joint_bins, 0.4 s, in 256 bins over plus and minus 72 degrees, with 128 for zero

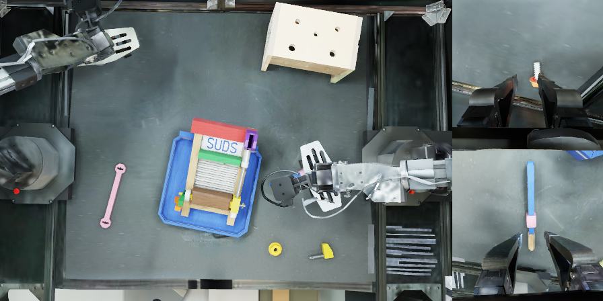R joints 5 -10 46 0 54 -13, -20 -225 68, 0 0 -100, 95 31 0, 32. L joints 44 1 35 22 43 -79, 279 254 73, 33 3 -94, -29 96 -7, 26. Camera -4 -1 859, 5 -2 -100, 1 -100 2

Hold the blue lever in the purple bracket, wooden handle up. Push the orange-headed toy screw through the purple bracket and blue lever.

128 128 128 128 128 128 133 129 131 125 129 134 123 113
